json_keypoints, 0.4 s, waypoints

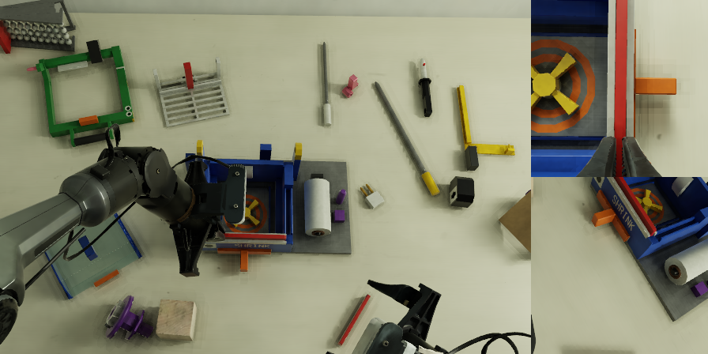R 120 -136 164, 56 48 -67, 81 -49 33, 99. L 265 47 73, -2 -38 -92, -100 1 1, 6. Camera 3 2 849, 42 -3 -91, 0 -100 4
{"right": {"points": [52.0, -193.6, 244.6, 72.0, -107.4, 144.1, 167.6, -165.4, 183.3]}, "left": {"points": [267.1, 93.6, 184.2, 252.3, 47.6, 73.7, 277.8, 47.3, 73.3]}}

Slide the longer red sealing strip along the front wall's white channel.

{"right": {"points": [52.0, -193.7, 244.5, 71.6, -107.1, 144.1, 168.0, -165.6, 183.4]}, "left": {"points": [267.4, 94.1, 184.2, 245.0, 48.5, 73.7, 285.5, 48.0, 73.1]}}
